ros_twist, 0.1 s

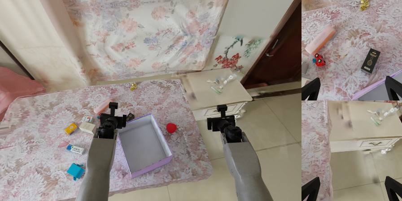R 587 -295 196, 77 -9 -64, 2 -99 16, 89. L 596 282 200, 76 7 -64, -2 -99 -13, 89. Base. Camera 158 61 936, 60 2 -80, 2 -100 -2

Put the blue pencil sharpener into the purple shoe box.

right_twist: {linear: {x: 0.000, y: 0.000, z: 0.000}, angular: {x: 0.00, y: 0.00, z: 0.00}}
right_gripper: {position: 0.089}
left_twist: {linear: {x: 0.000, y: 0.000, z: 0.000}, angular: {x: 0.00, y: 0.00, z: 0.00}}
left_gripper: {position: 0.089}
cmd_vel: {linear: {x: 0.043, y: -0.025}, angular: {z: 0.00}}
